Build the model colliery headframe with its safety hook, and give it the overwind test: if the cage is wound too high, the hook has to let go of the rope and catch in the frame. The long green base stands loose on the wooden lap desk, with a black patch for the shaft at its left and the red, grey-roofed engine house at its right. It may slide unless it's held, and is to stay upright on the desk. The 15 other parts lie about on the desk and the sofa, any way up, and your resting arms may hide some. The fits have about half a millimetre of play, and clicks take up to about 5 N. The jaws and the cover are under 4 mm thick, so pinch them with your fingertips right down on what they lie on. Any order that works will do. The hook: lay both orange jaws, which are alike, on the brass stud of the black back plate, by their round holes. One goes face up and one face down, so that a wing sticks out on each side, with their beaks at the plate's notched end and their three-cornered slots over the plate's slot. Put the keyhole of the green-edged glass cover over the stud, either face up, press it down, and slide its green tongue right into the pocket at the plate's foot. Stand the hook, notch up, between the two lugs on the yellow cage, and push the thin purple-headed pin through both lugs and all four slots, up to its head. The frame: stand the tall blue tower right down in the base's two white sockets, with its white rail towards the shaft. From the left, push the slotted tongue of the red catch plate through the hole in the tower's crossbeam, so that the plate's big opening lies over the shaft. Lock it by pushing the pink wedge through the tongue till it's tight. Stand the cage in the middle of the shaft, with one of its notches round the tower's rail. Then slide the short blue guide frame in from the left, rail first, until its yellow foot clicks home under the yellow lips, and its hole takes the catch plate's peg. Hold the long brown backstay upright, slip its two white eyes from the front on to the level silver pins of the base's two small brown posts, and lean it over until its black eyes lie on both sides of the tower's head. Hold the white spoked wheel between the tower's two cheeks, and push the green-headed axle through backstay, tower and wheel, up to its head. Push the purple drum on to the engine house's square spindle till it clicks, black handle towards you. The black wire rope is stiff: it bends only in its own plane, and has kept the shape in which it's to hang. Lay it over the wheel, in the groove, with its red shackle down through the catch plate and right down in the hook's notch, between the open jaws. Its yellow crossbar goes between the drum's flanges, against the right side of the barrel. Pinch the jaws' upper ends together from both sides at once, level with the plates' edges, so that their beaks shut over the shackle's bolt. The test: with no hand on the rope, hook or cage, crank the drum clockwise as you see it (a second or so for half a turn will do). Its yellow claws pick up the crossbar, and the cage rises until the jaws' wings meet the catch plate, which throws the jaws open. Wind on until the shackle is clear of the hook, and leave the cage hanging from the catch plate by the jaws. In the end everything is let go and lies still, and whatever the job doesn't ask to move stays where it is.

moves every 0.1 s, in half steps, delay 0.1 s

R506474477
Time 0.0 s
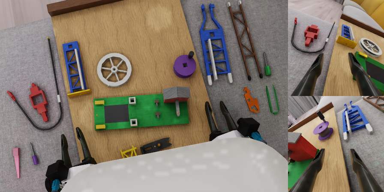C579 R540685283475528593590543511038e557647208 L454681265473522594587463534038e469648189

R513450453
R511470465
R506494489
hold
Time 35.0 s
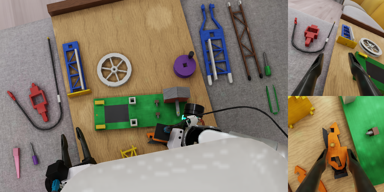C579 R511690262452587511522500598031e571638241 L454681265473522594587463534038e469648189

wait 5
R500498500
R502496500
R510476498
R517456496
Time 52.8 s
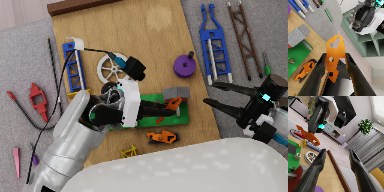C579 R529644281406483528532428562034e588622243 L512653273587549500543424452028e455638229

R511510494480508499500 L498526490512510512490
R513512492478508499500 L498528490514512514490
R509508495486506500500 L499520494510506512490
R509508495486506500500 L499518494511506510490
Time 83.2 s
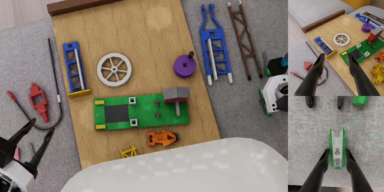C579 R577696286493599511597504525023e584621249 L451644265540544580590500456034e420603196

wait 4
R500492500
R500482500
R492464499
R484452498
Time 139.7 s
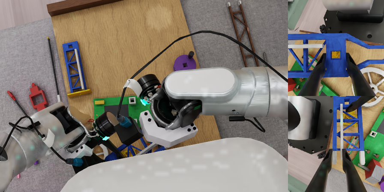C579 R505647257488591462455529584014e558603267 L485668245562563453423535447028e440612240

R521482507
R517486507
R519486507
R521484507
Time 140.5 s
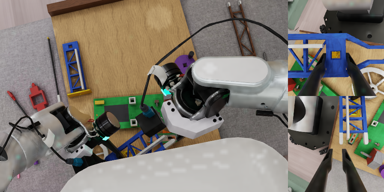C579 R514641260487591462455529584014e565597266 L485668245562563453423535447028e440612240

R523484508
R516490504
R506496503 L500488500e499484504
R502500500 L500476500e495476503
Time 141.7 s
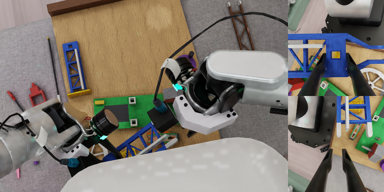C579 R518638261488592462455529584014e569593264 L485658245561563453423535447028e437604239

L502468502
L500468500e500468500
L500470500e502468500
L500482502
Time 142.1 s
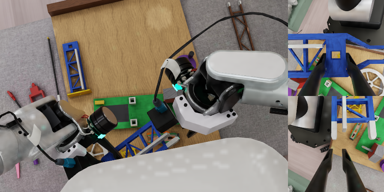C579 R517638261488592462455529584014e568593264 L485651245562563453423535446028e436599239

L500484502
L500480500
L502478500
L502478500
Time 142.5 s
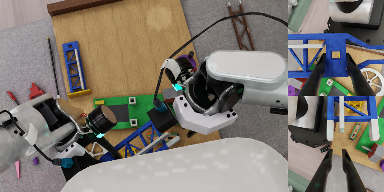C579 R517638261488592462455529584014e568593264 L485648245561563453423535447028e436596238

L500480500
L500482500
L502484500e504480501
L502486502e506480501
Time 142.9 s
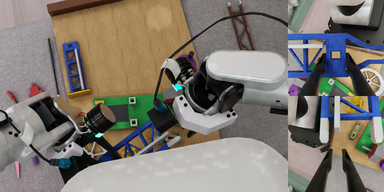C579 R517638261488592462455529584014e568593264 L485644245562563453423535446028e435594237

L500488502
L500488500
L500488498
L500490500
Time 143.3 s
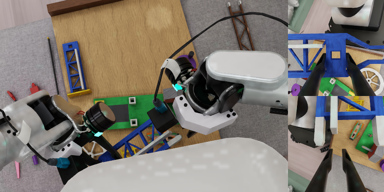C579 R517638261488592462455529584014e568593264 L485642245561563453423535447028e436591237

L500490500
L502490500
L502492500
L502492500
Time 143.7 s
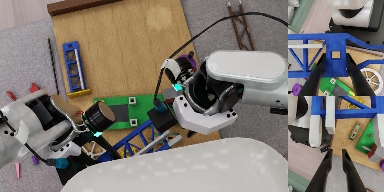C579 R517638261488592462455529584014e568593264 L485641245561563453423535447028e435590237

L500492500
L500492500
L500494500
L502492500
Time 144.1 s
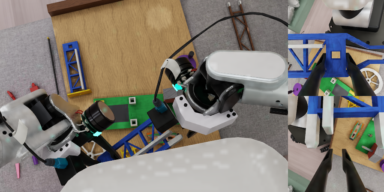C579 R517638261488592462455529584014e568593264 L485640245561563453423535447028e435590237

L502492500
L500492500
L500492500
L502492500e506488501
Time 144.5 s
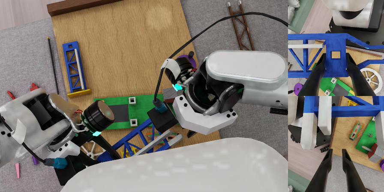C579 R517638261488592462455529584014e568593264 L485639245561563453423535447028e435589236

L502494500e506488501
hold
hold
hold
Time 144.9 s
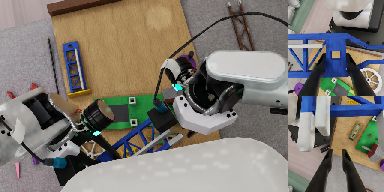C579 R517638261488592462455529584014e569593264 L485638245561563453423535446028e436588237

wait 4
R500502500500500502500e502502500
R496504499497506506500e504508499
R492510497493512509500e508514499
R486514498490518515500e510522498
R484518500487526518500e517528494
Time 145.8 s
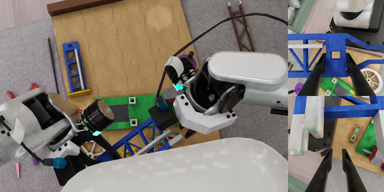C579 R516639260481589460458530586014e570595264 L485638245562563453423535447028e436588237

R482522501485532522500e519534493
R481524503486534524500e522538489
R482526509486540526500e527540484
R486528514486544526500e529540480
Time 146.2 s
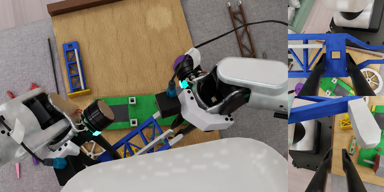C579 R512644261456580459473532591014e574602262 L485638245562563453423535447028e436588237

R493530521490546527500e530540476
R500530526494550527500e533538471
R510532530496552528500e533534467
R520534531498552526500e534530463
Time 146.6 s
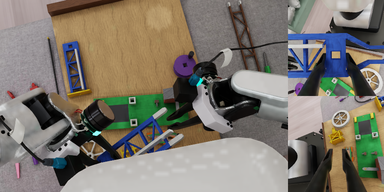C579 R510650266429565475499535594014e580610257 L485638245562563453423535447028e436588237

R529534533503550521500e532526460
R540532532509550518500e533522458
R548530528514546516500e531516456
R556526520516542515500e529508458
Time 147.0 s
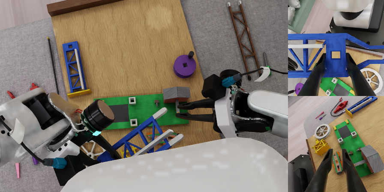C579 R516656273415552507527532591014e587615249 L485638245562563453423535447028e436588237

R560520515521538511500e526502459
R562514507523534508500e526498461
R561510501523528506500e522494463
R557504494524522504500e519492466
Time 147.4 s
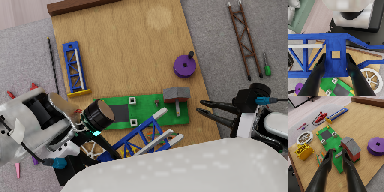C579 R528659276417541537548521585014e592615241 L485638245562563453423535447028e436588237

R552500490524516504500e516490472
R545496484522512503500e514488476
R539494486520510501500e511488479
R531492484516506500500e511488483
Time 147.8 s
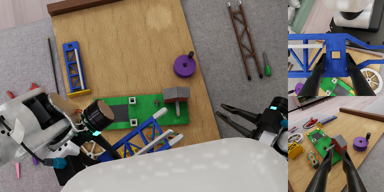C579 R538658274421531552557508582014e595613235 L485638245562563453423535447028e436588237

R524492485514502500500e508490489
R518494489510502500500e505492493
R511498496506502499500e503496496
R504498499e500498498
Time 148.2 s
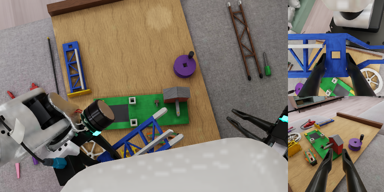C579 R542657271422525557559501581014e597612233 L485638245562563453423535447028e436588237

hold
hold
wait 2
L510500501497494495490
L519498505494490489490
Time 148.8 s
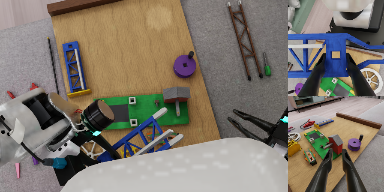C579 R543657271422525557559500581014e597611233 L486638245562562453424535446028e436588237

L525500506494488485490
L527502508494484485490
L527500506492484485490
L519500505493490491490
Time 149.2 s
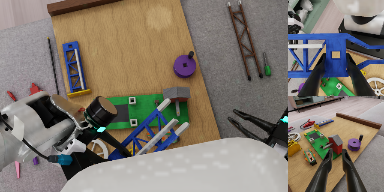C579 R543657271422525557559500581014e597611233 L491637246573553457434540437028e436591238

L519502505493490491490
L525500508494486487490
L527500508492484485490
L518500505496490489490
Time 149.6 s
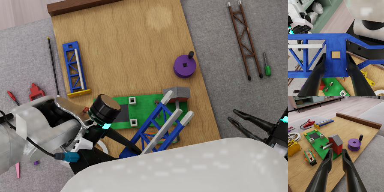C579 R543657271422525557559500581014e597611233 L496637248581544462444542429028e436594238

L517502507494490489490
L525500510490484484490
L525502508490484486490
L525502508488482486490
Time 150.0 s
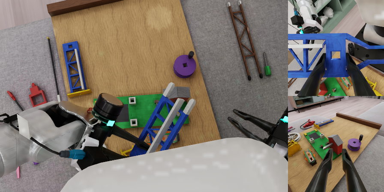C579 R543657271422525557559500581014e597611233 L500637249588534468455543422028e437598239

L527502512484478483490
L517502507490486488490
L515502508488484488490
L520500513482476483490
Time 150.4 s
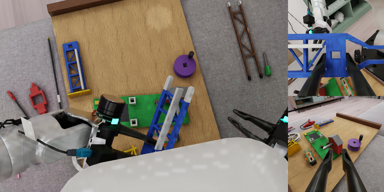C579 R543657271422525557559500581014e597611233 L505637251595522477470539413028e437602240

L518502515478474485490
L516502515478476485490
L514502514478476485490
L512504514476478486490
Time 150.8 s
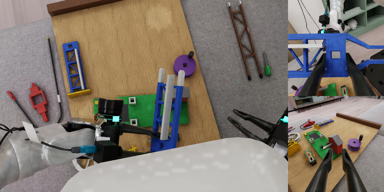C579 R543657271422525557559500581014e597611233 L508637255599508493491527404028e438607239

L512504514474478486490
L510504516474478486490
L508504513473480488490
L506504513472480488490
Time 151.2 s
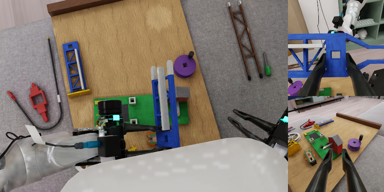C579 R543657271422525557559500581014e597611233 L510638258600498509509509401028e438612238

L504504515472480488490
L504506515472482488490
L502506514469482489490e498524488
L500506514469482489490e496524485
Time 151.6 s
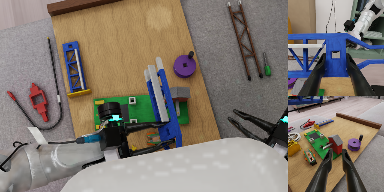C579 R543657271422525557559500581014e597611233 L511639261597493524523486404028e439616237

L496506514468484487490
L496506514468486487490
L496506514467488489490
L496506514467488489490
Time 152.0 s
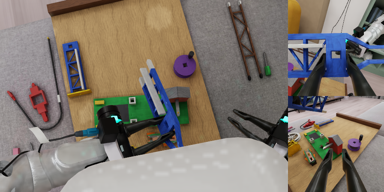C579 R543657271422525557559500581014e597611233 L510640265593492537532462413028e438619235

L494506513468488487490
L492506513468490487490
L490506513468492487490
L488506512468492487490
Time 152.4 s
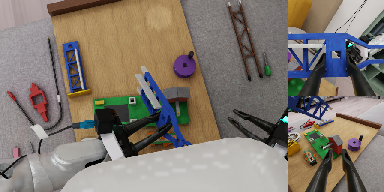C579 R543657271422525557559500581014e597611233 L509641268589494546534439428028e438620234

L486506512466492485490
L484506514468494485490
L482506513468496485490
L478508515468494483490e490506484
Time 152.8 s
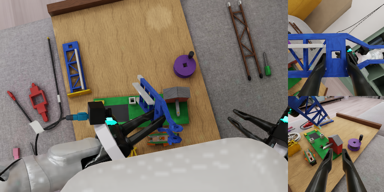C579 R543657271422525557559500581014e597611233 L506643270586497551529420448028e437621233

L476506515470494483490e490506484
L478508513474496484490
L484504510481498489490
L485504508483498491490
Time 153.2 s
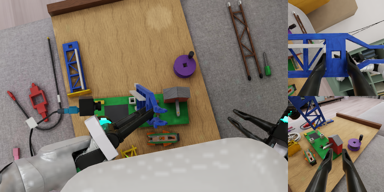C579 R543657271422525557559500581014e597611233 L502644273584499554520408466028e435621231

L483502508483500489490
L482502509485498490490
L485502508489498492490
L487502506489500492490
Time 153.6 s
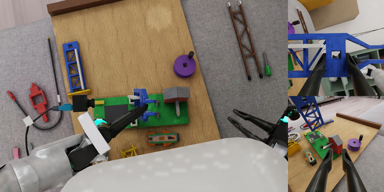C579 R543657271422525557559500581014e597611233 L499645274584499555514403478028e434621230

L487502506489498492490e494510485
L487502506489498492490e494512483
L487504504489498494490
L489502504493500495490
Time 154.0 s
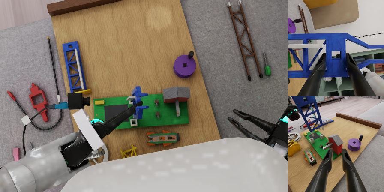C579 R543657271422525557559500581014e597611233 L497646275583499555509401486028e433622228

L491502505493500495490
L493500505495498495490
L493500505496498497490e498516484
L493502503496500497490e499518482
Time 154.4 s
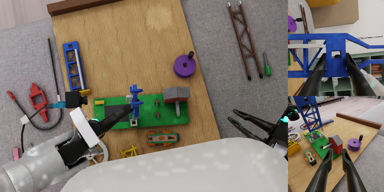C579 R543657271422525557559500581014e597611233 L496646276583499556505401491028e433622227

L492506501494498497490
L493506503
L495506503496500497490
L496504501
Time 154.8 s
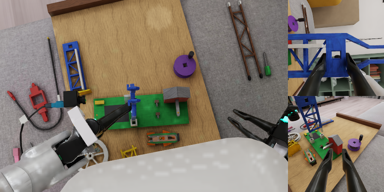C579 R543657271422525557559500581014e597611233 L494647277583500556504400494028e433624225

L496502501496500497490e502516484
L496504501496500497490e503520482
L494506501494498497490
L496504501
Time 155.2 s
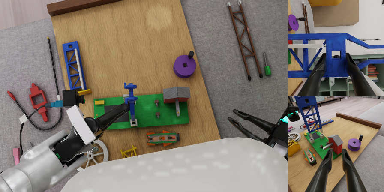C579 R543657271422525557559500581014e597611233 L494647277583500556502400497028e433626223

L495504503496500497490
L493504503497500495490
Le504516484
Le504516486
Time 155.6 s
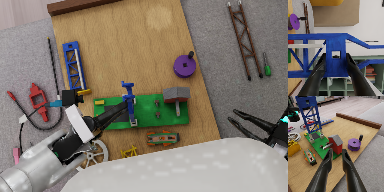C579 R543657271422525557559500581014e597611233 L493648277583499556500400499028e433627223

hold
hold
hold
hold
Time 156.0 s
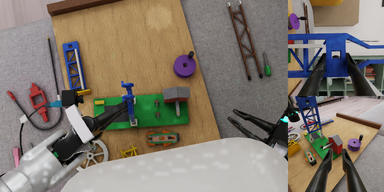C579 R543657271422525557559500581014e597611233 L493648277583499556500400500028e434628221

hold
hold
hold
L500502498
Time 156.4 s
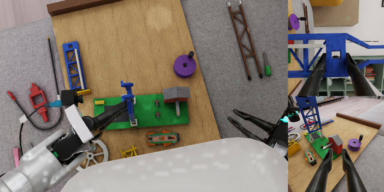C579 R543657271422525557559500581014e597611233 L493648277583499556499400499028e434628221

L503504496
L502504498
L502504498
L501506496e506514489
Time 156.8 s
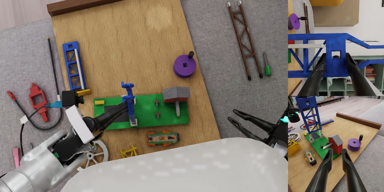C579 R543657271422525557559500581014e597611233 L493649277583499556500400499028e434629221

L501506496e506516485
L500506498
L500504500
L500504500
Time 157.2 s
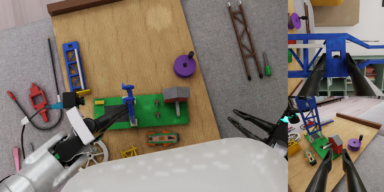C579 R543657271422525557559500581014e597611233 L493650277583499556500400499028e435631219

L500504500
L500506500
L500506500e510516489
L502506498e510516487
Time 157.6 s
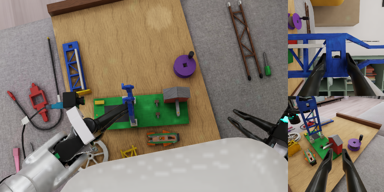C579 R543657271422525557559500581014e597611233 L493650277583499556500400499028e435631219

L500506498
L500506498
L500506500504500501490
L500508500
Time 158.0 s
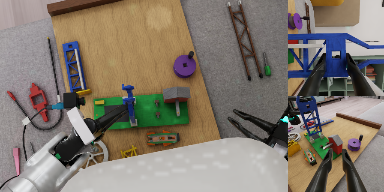C579 R543657271422525557559500581014e597611233 L493651277583499556500400499028e436633218

L500506500498500500490
L500504498494500499490e506510489
L500504498e508512489
L500506498500502498490
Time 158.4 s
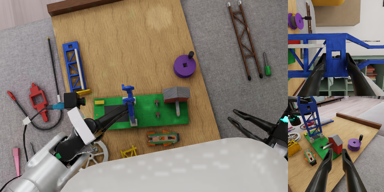C579 R543657271422525557559500581014e597611233 L493652277583499556499400499028e437634217

L502508498506502499490
L502506500506500499490
L500506500498500502490
L498504498491500505490
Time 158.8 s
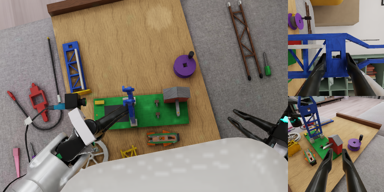C579 R543657271422525557559500581014e597611233 L493654277583498555499400497028e439636216

L498504498493500503490
L500506500502500498490e511512492
L502508500509500495490e518518491
L502504500505498495490
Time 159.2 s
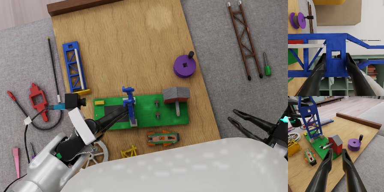C579 R543657271422525557559500581014e597611233 L493655277583499555500400498028e439636216

L500504500
L500504500495500503490
L500506500495500505490
L500504498
